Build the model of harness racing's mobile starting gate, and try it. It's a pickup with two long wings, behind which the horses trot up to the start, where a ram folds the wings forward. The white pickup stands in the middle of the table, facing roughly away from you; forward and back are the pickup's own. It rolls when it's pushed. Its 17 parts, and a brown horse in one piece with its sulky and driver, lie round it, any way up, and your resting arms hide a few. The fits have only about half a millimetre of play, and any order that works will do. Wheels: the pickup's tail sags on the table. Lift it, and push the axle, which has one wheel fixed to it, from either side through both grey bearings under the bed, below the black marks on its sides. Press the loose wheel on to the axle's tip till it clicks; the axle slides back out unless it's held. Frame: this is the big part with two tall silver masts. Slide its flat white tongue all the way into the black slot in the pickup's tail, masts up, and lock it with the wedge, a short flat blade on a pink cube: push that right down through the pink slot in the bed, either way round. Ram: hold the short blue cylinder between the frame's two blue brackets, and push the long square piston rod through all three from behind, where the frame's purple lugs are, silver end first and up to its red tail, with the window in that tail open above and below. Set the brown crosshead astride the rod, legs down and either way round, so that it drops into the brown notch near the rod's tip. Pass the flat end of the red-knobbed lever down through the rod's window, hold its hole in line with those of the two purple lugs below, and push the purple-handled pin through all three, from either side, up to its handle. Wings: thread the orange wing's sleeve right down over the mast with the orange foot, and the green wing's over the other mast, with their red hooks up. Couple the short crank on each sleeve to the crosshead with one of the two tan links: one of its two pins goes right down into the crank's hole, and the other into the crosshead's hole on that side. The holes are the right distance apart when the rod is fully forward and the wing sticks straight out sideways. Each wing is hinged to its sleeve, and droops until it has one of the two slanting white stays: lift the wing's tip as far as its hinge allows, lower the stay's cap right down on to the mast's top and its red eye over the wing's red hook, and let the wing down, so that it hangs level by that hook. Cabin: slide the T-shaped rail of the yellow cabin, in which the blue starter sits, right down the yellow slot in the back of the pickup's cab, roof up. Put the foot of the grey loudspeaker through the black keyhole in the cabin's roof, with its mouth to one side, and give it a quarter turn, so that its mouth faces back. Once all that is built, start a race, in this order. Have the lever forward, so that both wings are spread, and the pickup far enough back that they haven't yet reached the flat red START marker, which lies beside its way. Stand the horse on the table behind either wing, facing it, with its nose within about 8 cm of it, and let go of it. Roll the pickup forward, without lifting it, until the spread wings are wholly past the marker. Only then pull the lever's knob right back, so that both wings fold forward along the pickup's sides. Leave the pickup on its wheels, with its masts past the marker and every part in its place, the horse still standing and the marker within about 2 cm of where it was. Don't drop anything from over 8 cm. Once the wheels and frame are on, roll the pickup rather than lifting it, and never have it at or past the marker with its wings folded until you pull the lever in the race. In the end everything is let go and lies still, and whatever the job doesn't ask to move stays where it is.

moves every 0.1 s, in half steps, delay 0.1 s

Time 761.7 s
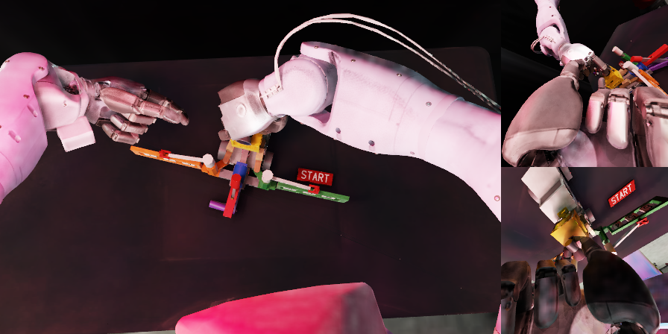C578 R498693312497598518600503500015e575607268 L470672307589506455504598522047e417611243

R500500500500500500516
R500500500500500500516
R500500500500500500508
hold
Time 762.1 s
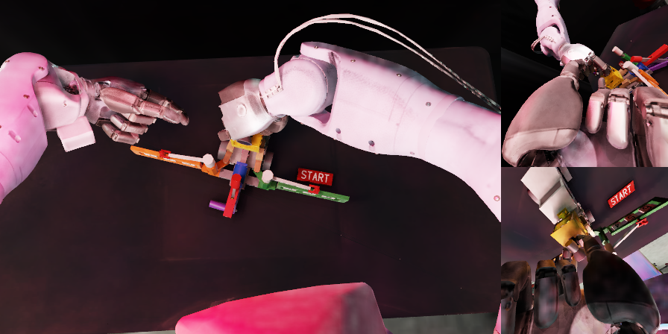C578 R499693312497598519600503500026e576607267 L470672307589506455504598522047e417611243

hold
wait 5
R503462492500502502500
R508424487499504506500
R534424499496510514500
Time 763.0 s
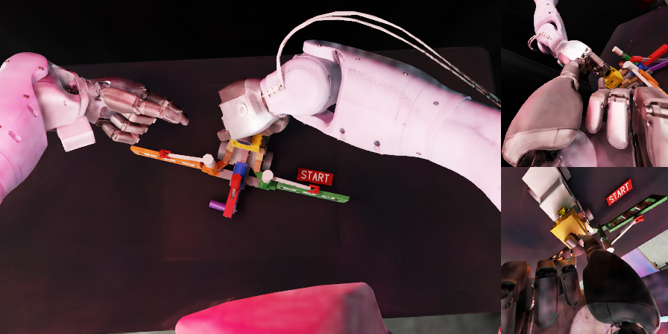C578 R499687311496598518600504499026e578604266 L470672307589506455504598522047e417611243

R557442508493516521500
R547466510496514518505e554482477
R529482508496510512505e526484485
R524492505497508510505
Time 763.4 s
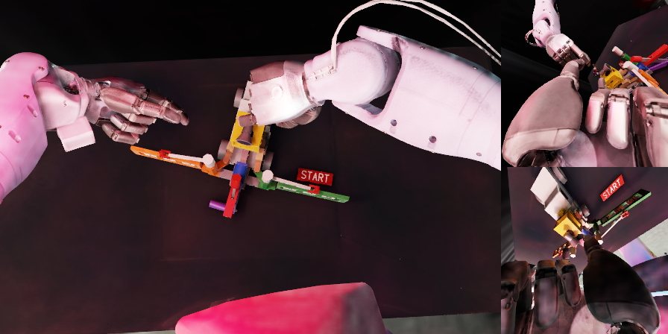C578 R508677312486598516598516489029e590600262 L470672307589506455504598522047e417611243

R527496506497508508500
R527500506497510508500
R526502505497510510500
R526506505497510510505
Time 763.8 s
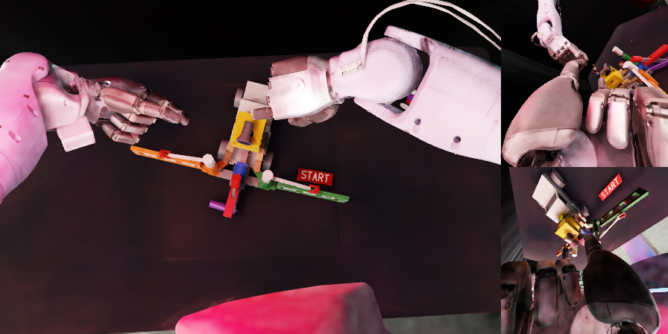C578 R514676313480597515596522482032e595600259 L470672307589506455504598522047e417611243

R526508505497510508505
R526510503497510508500e515498490
R526510503497510508500e515498492
R526510505497510508500
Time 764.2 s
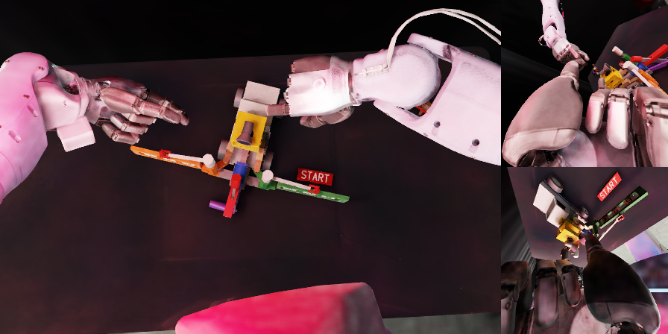C578 R519678314475596514593528475036e600601257 L470672307589506455504598522047e417611243

R526512505497512508500
R524512505497512508500
R524510505497510508500
R526510505497512508500
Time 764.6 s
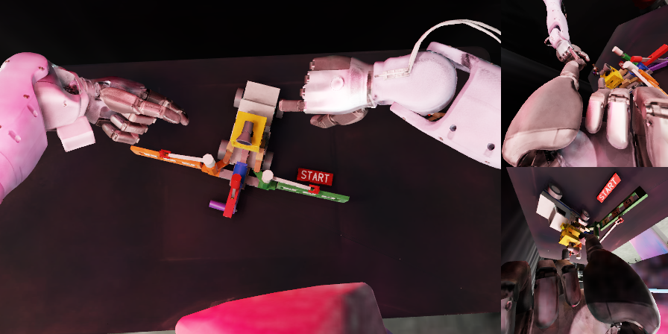C578 R525680316471595515589532467036e604603255 L470672307589506455504598522047e417611243

R526512503497512508500
R524512503495512505500
R524512505495512505500e511502491
R526512505497512506500
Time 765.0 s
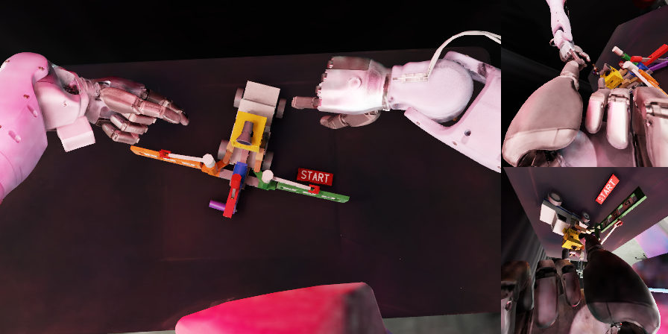C578 R530683316467593515583536458036e608605253 L470672307589506455504598522047e417611243

R526510505497512506500
R526510503495514505500
R524510503495514505500
R524512505497514506500
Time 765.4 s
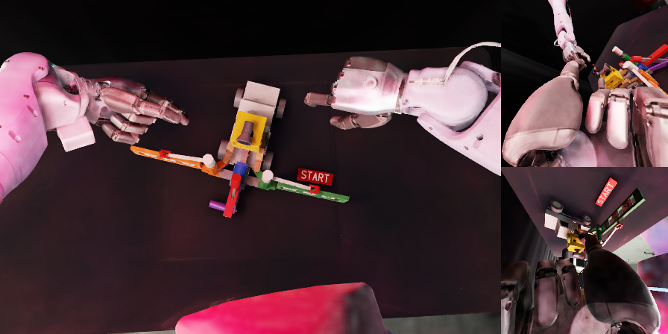C578 R535685317465592516577538449036e611607251 L470672307589506455504598522047e417611243

R526512505497514506500
R526512503495514505500
R524510503496514503500
R524510505496514503500
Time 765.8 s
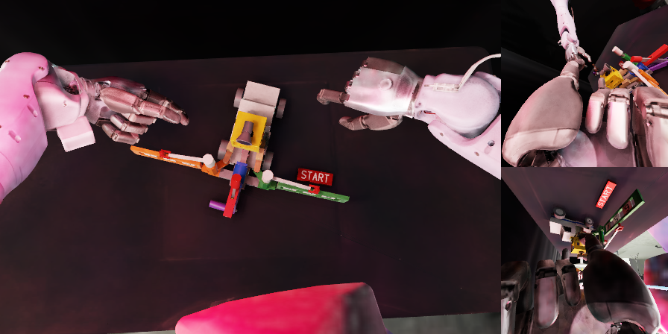C578 R541687318463591517570540440036e615609249 L470672307589506455504598522047e417611243

R526512505496514503500
R526512503496514503500
R524512503496514503500
R526512505496516503500
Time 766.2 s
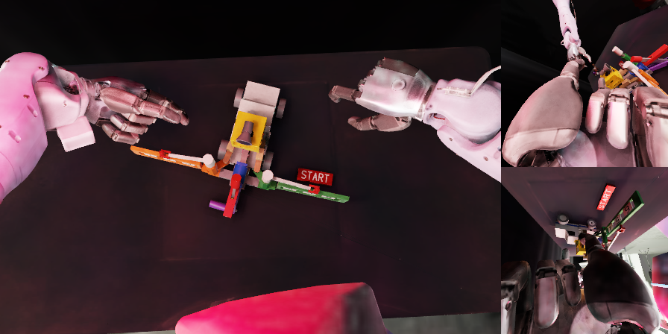C578 R546689319462591519562540432036e617610246 L470672307589506455504598522047e417611243

R526512505496516503500
R524512503496516503500
R524512503496516501500
R526512503494514501500
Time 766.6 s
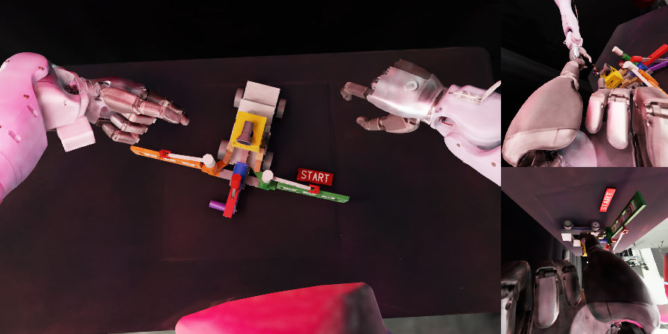C578 R551692320462590521552539424036e620612244 L470672307589506455504598522047e417611243

R526512503494514501500
R526512505496516501500
R524512503496516501500
R524512503494516501500
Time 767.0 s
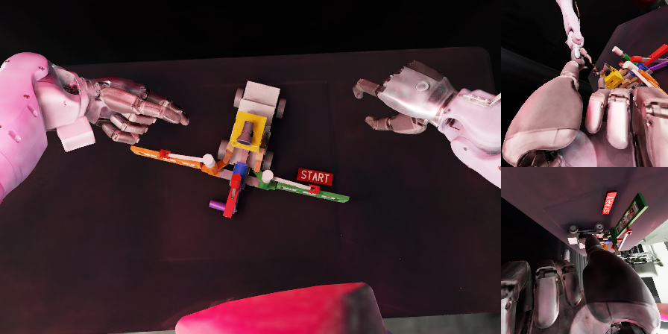C578 R557694321464591522543537417036e621613242 L470672307589506455504598522047e417611243

R526512503494516501500
R526512503496516501500
R524512503494518499500
R524512503494518499500
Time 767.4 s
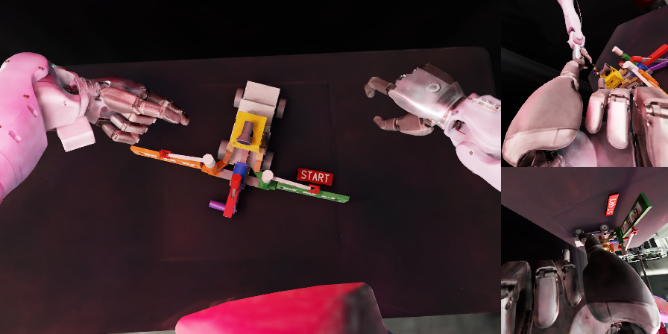C578 R562696322466591523532534411036e623614240 L470672307589506455504598522047e417611243

R524510505494516499500
R526510505494516499500
R526510505494516499500
R524512503494516499500
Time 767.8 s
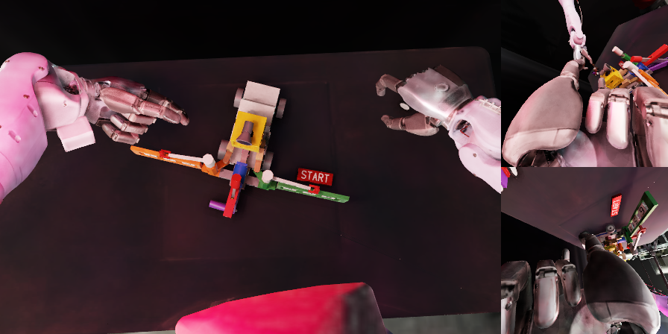C578 R567698323469592523520530407036e624614239 L470672307589506455504598522047e417611243

R524512503494518499500
R524512503494518499500
R524512503494516497500
R524512503492516497500
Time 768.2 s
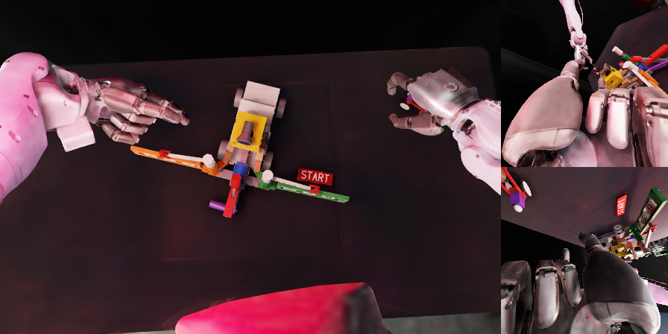C578 R572700324473593523508526404036e625614238 L470672307589506455504598522047e417611243

R524512503492516497500
R526510505494518497500
R526510505494518497500
R524512503492516497500
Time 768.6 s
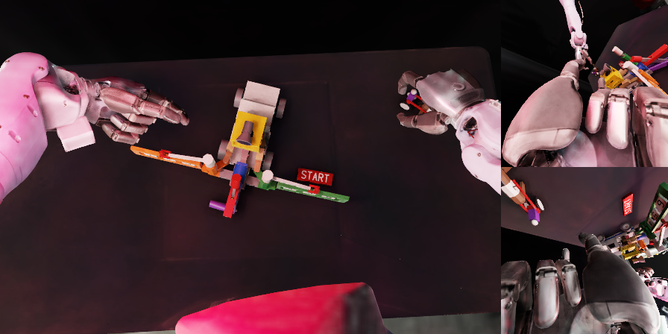C578 R578703325478595522496521402036e625615238 L470672307589506455504598522047e417611243

R524512503492516497500
R524510505494518497500
R524510505495518495500
R524512505493516495500
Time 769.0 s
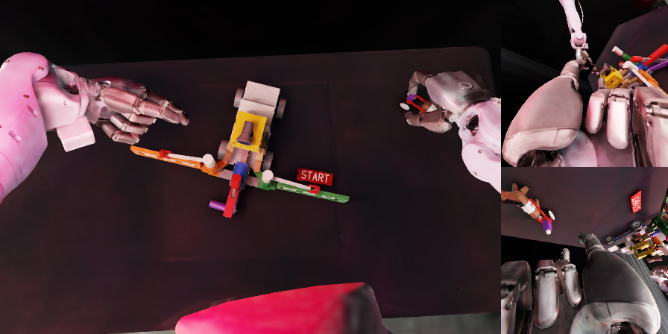C578 R583705326483596520483517403036e624615239 L470672307589506455504598522047e417611243

R524512505493516495500
R524510503493516495500
R524510503493516495500
R524510505493518495500
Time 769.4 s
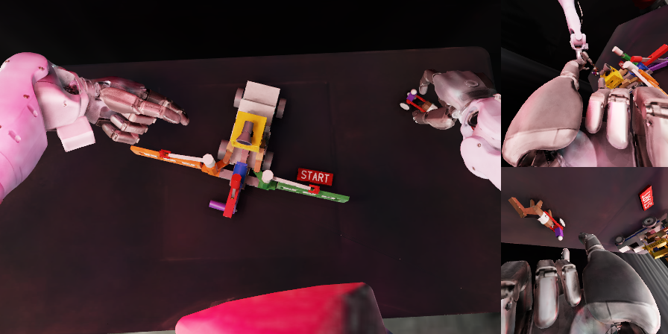C578 R588707326489598516471513405036e623615240 L470672307589506455504598522047e417611243

R522510505493516495500
R512508502494508497500
R512506502496508497500
R516508504494512497500
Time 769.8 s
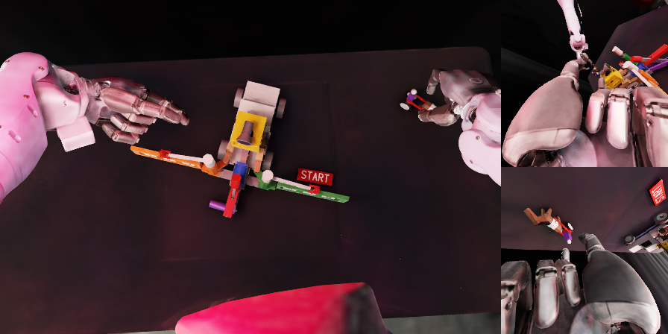C578 R592709327493599513462509408037e622614242 L470672307589506455504598522047e417611243

R514508504494510497500
R512506502497508496500e486490514
R512508502497510496500e486488516
R512506504496508497500
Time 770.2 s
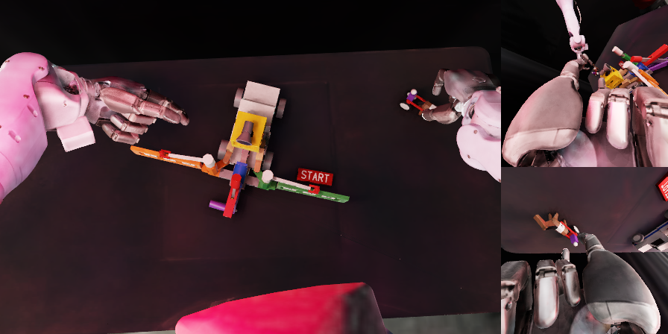C578 R595710328496599510455507411037e620614244 L470672307589506455504598522047e417611243

R510506501496506497500
R508506501496506497500
R508508501496506497500
R506508501e486490514
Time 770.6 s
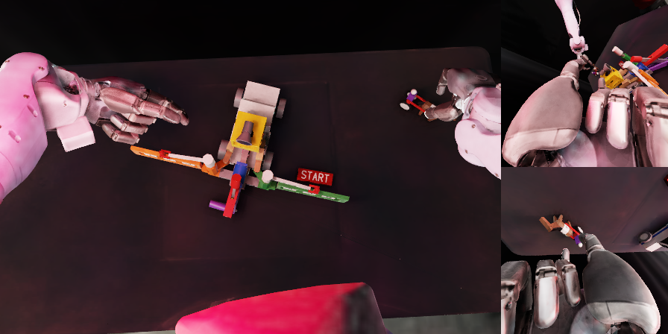C578 R597711328499600508451506413037e618613246 L470672307589506455504598522047e417611243

R504506501498504500500e484486514
R504504503
R506504503498504498500
R504504501
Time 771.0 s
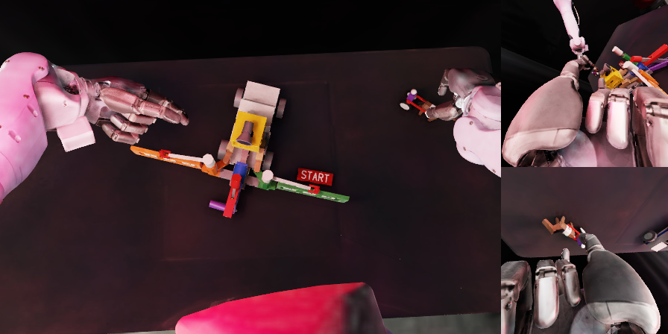C578 R598712328500600507448505415037e616612248 L470672307589506455504598522047e417611243

R502504500
R504506501498502500500e484490512
R502508500e480486515
R502504502500502498500
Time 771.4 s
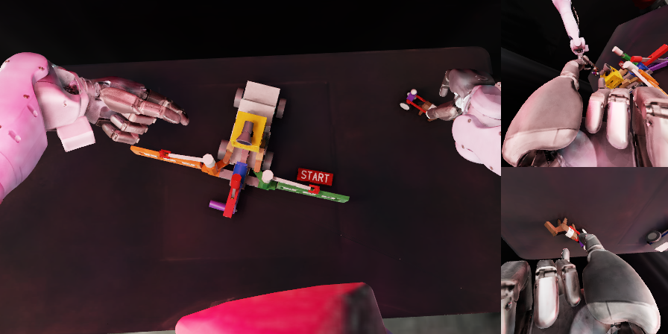C578 R599713328500600505447505415037e614611250 L470672307589506455504598522047e417611243

R504506501
R504508501498502500500
R504508501498504500500e484492512
R502504500e480488513
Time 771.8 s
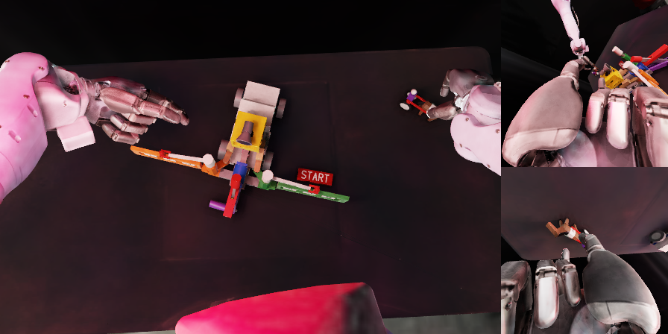C578 R600715329501600505445505417037e612611251 L470672307589506455504598522047e417611243

hold
hold
hold
hold
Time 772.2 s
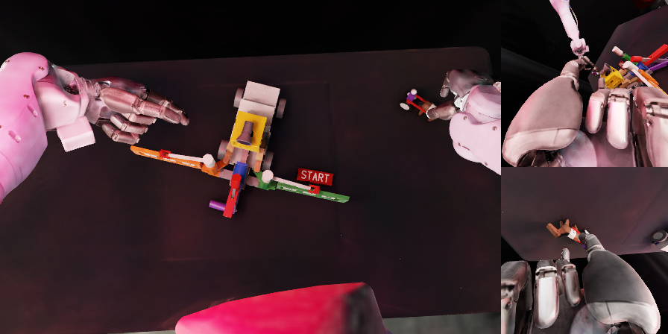C578 R600715329502600505444505417037e610610253 L470672307589506455504598522047e417611243

R500508500
R500516500
R498518500
R498514500
R500512500e480496513
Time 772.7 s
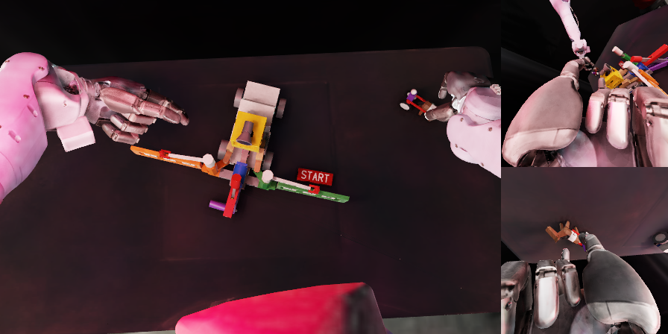C578 R600718329502600505445505417037e609611254 L470672307589506455504598522047e417611243

R500512500e478494515
R498510502
R500510498
R500508500
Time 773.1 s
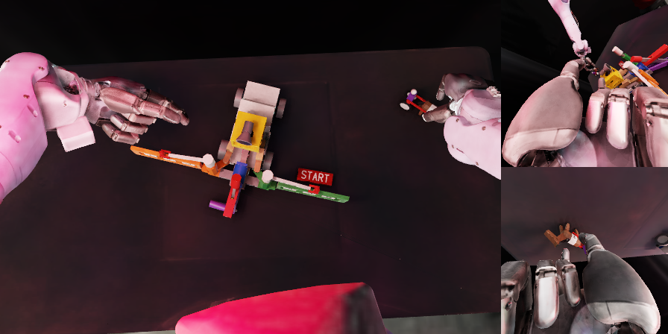C578 R600720329502600505445505417037e606611256 L470672307589506455504598522047e417611243

R500508500
R498508500e485496510
R500506500e482496512
R500504502
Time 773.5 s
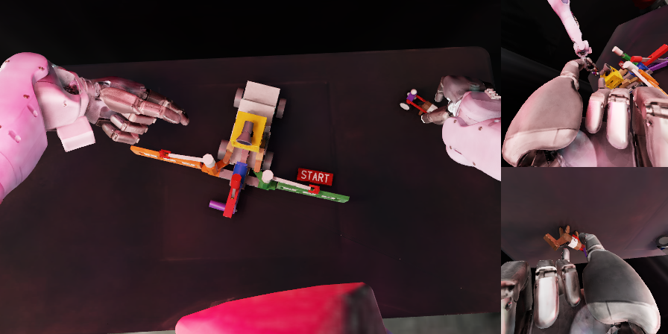C578 R600722329501600505444504417037e605612257 L470672307589506455504598522047e417611243

R500508500
R500508498498498502500
R500508500
R500506500
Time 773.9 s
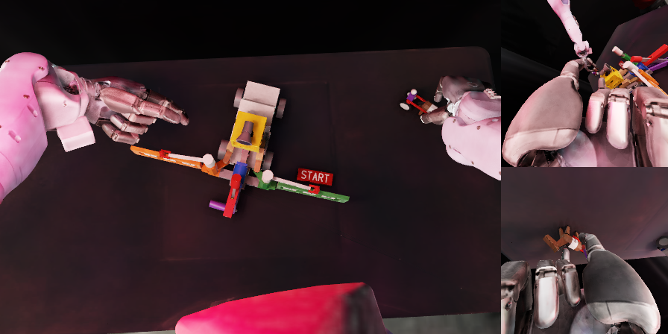C578 R600723329501600504445504416037e604612258 L470672307589506455504598522047e417611243

R498506500500500500490e485498508
R498506500500500500490e485498510
R500506500
R500504498
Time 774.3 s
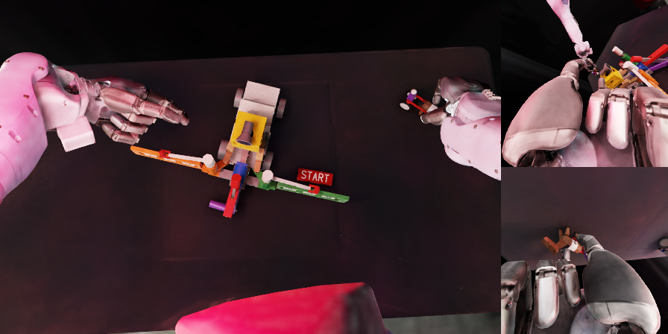C578 R600724329501600504445504416028e602612259 L470672307589506455504598522047e417611243

R500502500500500500472
R500500500500500500472
R500500500500500500484
R500500500500500500484
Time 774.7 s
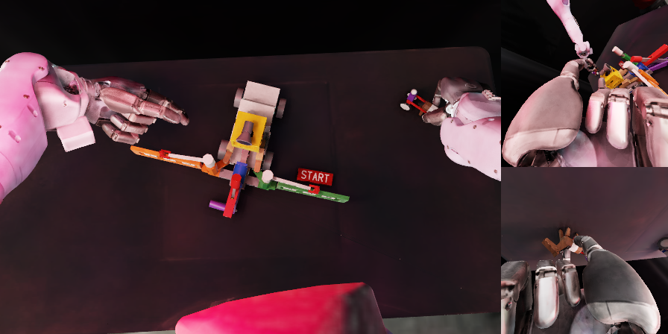C578 R600725329501600504445504416018e602611259 L470672307589506455504598522047e417611243

R500502500500500500484
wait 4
R493464489500496500490
R487428478500492500490
R479426463500482500490
R469442445500474498490
R466446439500474498490
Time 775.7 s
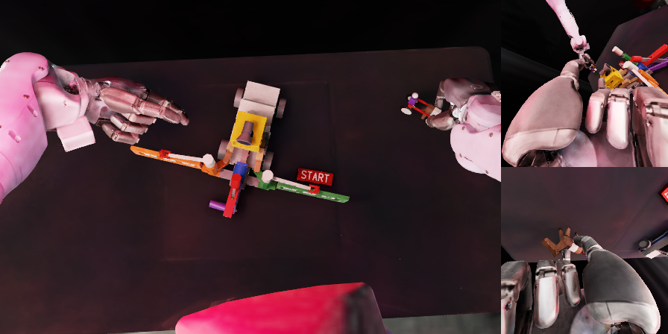C578 R596713322501600503454503411018e605600254 L470672307589506455504598522047e417611243

R466448439500474500490e499432466
R464448441500472500490e493434465
R462448440500470500490
R462448440500470500490
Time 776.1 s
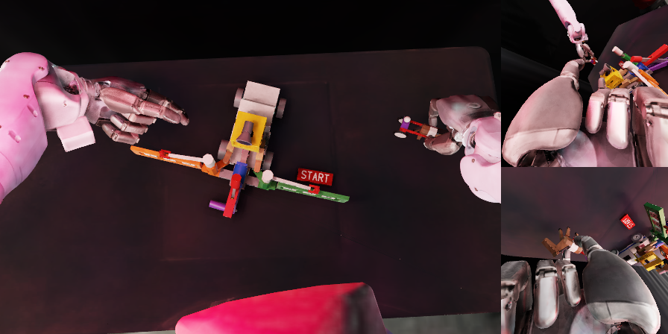C578 R588702309500600503474503404018e606587246 L470672307589506455504598522047e417611243

R462448440500470498490
R460448440500470498490
R457448442500468500490
R468462455500474500490e463452473
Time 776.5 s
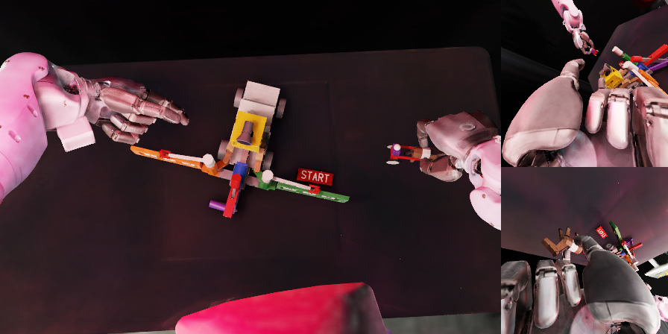C578 R579691296500600503497503400018e604575237 L470672307589506455504598522047e417611243

R478474469502482500490e455460488
R483482478502486498490
R485490480500488498490
R485496480500488500490
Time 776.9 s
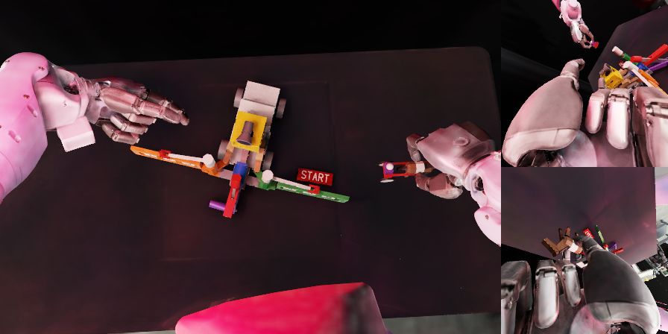C578 R574686289500600503510503401018e597568233 L470672307589506455504598522047e417611243

R484498482500488500490e461484507
R482504481500488500490e460488513
R482508481500488500490
R484510482500488500490
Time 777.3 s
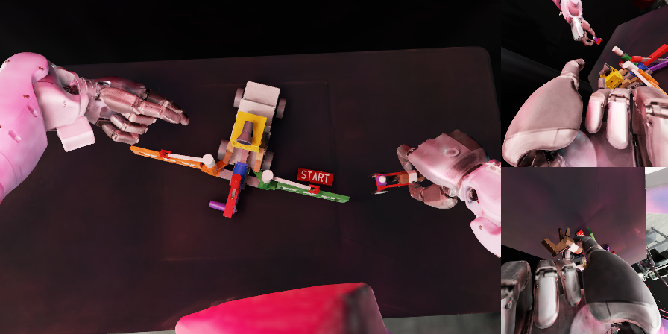C578 R571686285500600503519503402018e590565234 L470672307589506455504598522047e417611243

R484512484500488500490
R484514484500488500490e461500521
R484514484500488500490e455500522
R486514484498488498490
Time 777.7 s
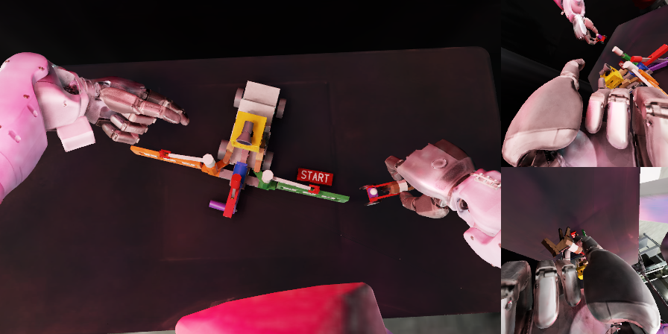C578 R567688282499600503528503404018e586566238 L470672307589506455504598522047e417611243

R484512484500488498490
R482512483500488500490
R482514485500488500490
R484514486500488500490
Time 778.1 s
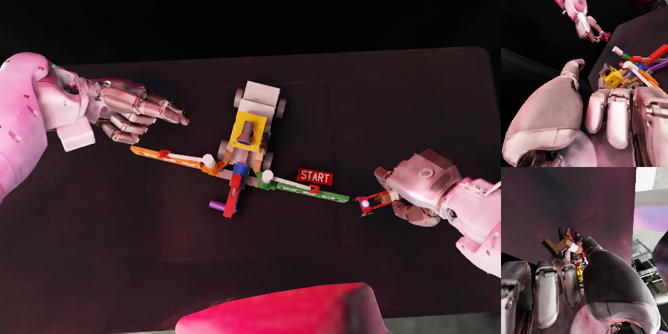C578 R564691278500600503536502407018e582567241 L470672307589506455504598522047e417611243

R484514486500488500490
R482514485500488500490
R482512485500488500490
R482512487500486500490
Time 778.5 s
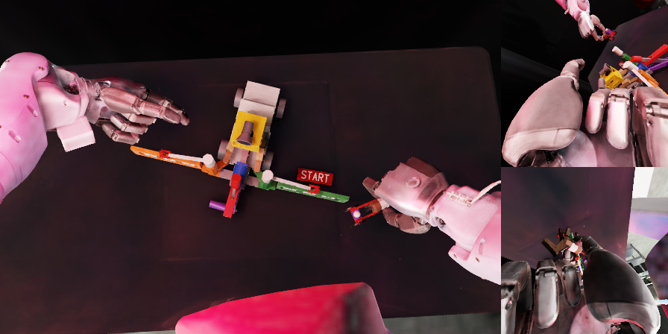C578 R560694275500600502544502410018e580569244 L470672307589506455504598522047e417611243

R482514487500486500490e511512510
R482514487500488500490e519512509
R482514487500488500490
R480514487500486500490
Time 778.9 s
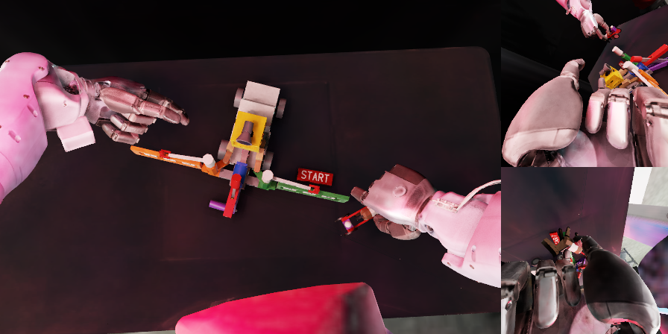C578 R556697273500600502553502415018e580571247 L470672307589506455504598522047e417611243

R479512489500486500490
R481512489500486500490e517514508
R481514489500486500490e525516509
R479514489500488500490
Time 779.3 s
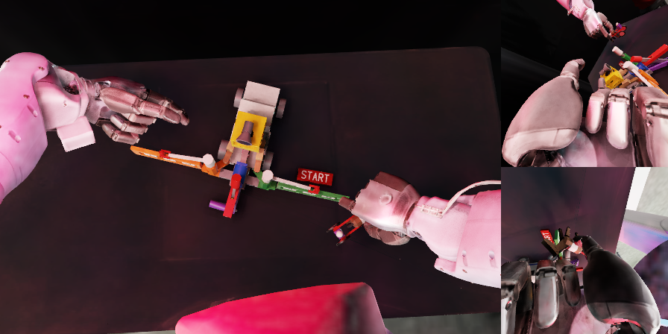C578 R552700270500600502562502421018e580574249 L470672307589506455504598522047e417611243

R479514489500488500490
R479514491500486500490
R479512491500486500490e511516512
R479512491500486500490e515516510
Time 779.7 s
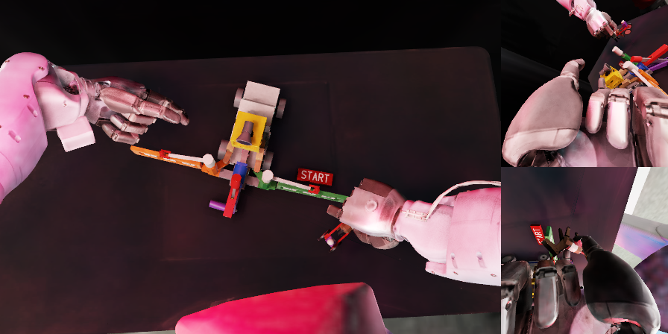C578 R547703268500600502569501428018e579577252 L470672307589506455504598522047e417611243

R479514493500486500490
R479514493500484500490
R479514491500486500490
R479514491500486500490e498516512
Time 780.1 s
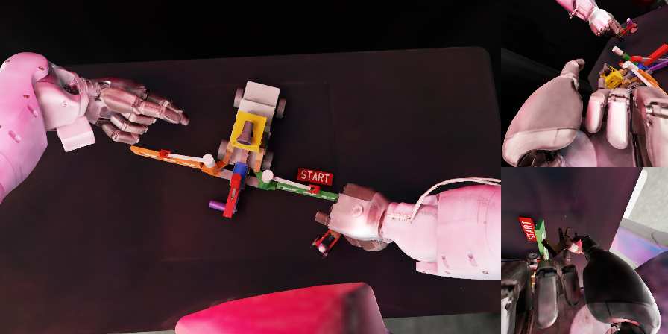C578 R543706266500600501576501435018e579580255 L470672307589506455504598522047e417611243

R479514493500484500490e500516512
R478512495500486500490
R479512493500486498490
R479514493500484498490
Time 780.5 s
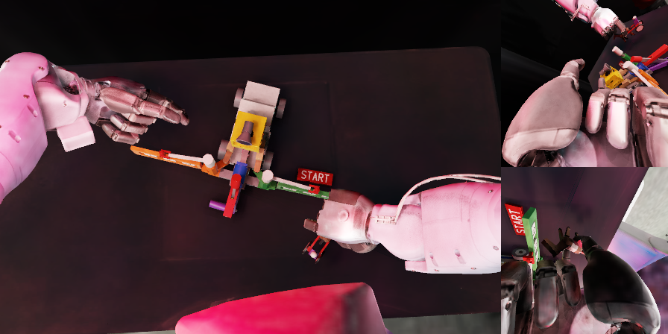C578 R538709265500600501583501444018e577583257 L470672307589506455504598522047e417611243

R476514495500484500490
R476514495500484500490
R478514495500486500490
R479514493500486500490
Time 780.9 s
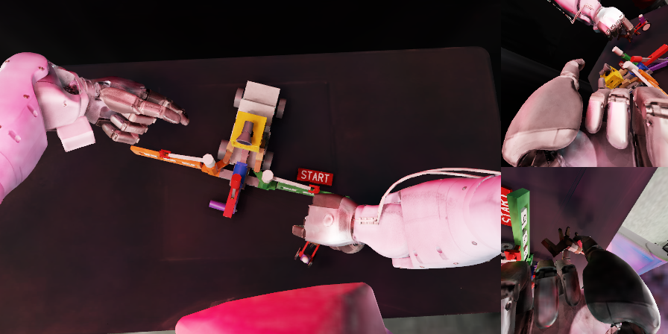C578 R533712264500600501589501454018e573586260 L470672307589506455504598522047e417611243

R479514493500486500490
R488508496500490500490e505512507
R490508499500492500490e509512505
R486510498500490500490
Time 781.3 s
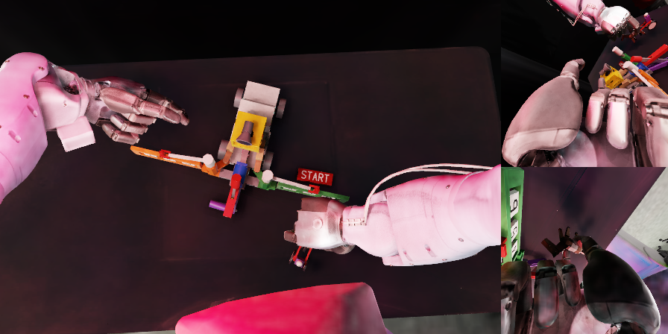C578 R530714263500600501592501461018e571589262 L470672307589506455504598522047e417611243

R486510496500490500490
R488510498500492500490
R488510498500492500490
R490510499500494500490e509514505
